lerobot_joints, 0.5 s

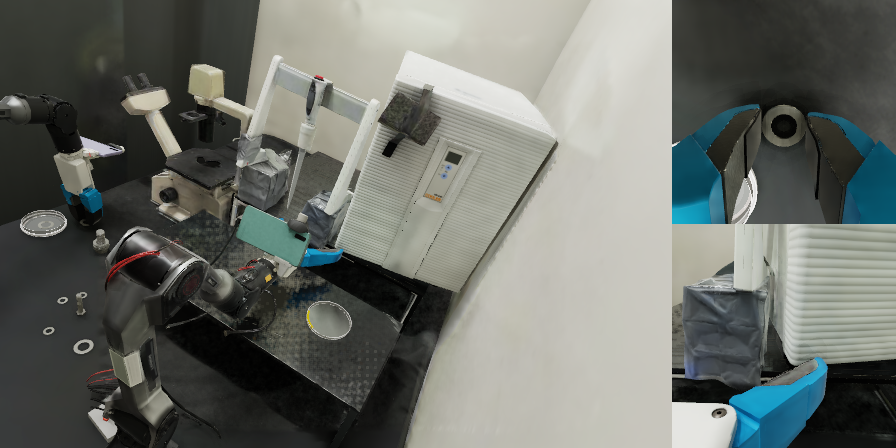R joints -1 88 -30 0 -55 137, 517 -300 213, 100 -5 -6, -5 -100 1, 157. L joints 6 98 -81 0 65 134, 370 296 28, 15 -2 -99, 9 -100 3, 31. Camera -242 -525 782, 82 19 -54, 38 -88 27
{"right_j1.pos": -1.2, "right_j2.pos": 87.6, "right_j3.pos": -29.9, "right_j4.pos": -0.3, "right_j5.pos": -55.0, "right_j6.pos": 137.1, "right_grip.pos": 100, "left_j1.pos": 6.4, "left_j2.pos": 97.8, "left_j3.pos": -80.7, "left_j4.pos": 0.1, "left_j5.pos": 64.8, "left_j6.pos": 134.2, "left_grip.pos": 20}

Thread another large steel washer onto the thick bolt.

{"right_j1.pos": -1.2, "right_j2.pos": 87.6, "right_j3.pos": -29.9, "right_j4.pos": -0.3, "right_j5.pos": -55.0, "right_j6.pos": 137.1, "right_grip.pos": 100, "left_j1.pos": 1.4, "left_j2.pos": 72.2, "left_j3.pos": -60.0, "left_j4.pos": 0.2, "left_j5.pos": 55.4, "left_j6.pos": 121.0, "left_grip.pos": 13}
